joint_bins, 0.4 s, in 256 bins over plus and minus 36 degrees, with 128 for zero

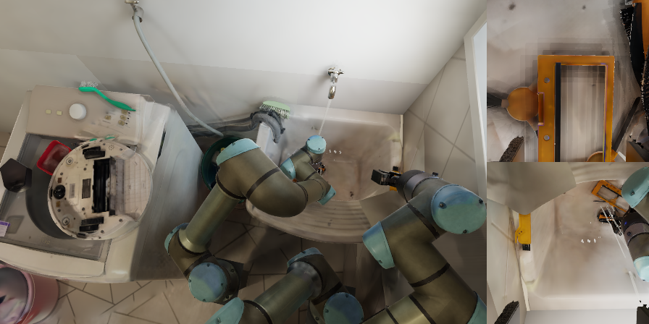R joints 45 -127 111 -96 -70 -41, 378 -272 613, 49 1 -87, 0 100 1, 88. L joints 51 -44 103 -144 -95 80, 522 -72 45, -11 0 -99, 87 -48 -9, 77. Camera 72 6 1391, 33 16 -93, 20 -97 -10

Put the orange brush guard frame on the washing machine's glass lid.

128 128 128 128 128 128 255 128 130 128 126 128 128 226
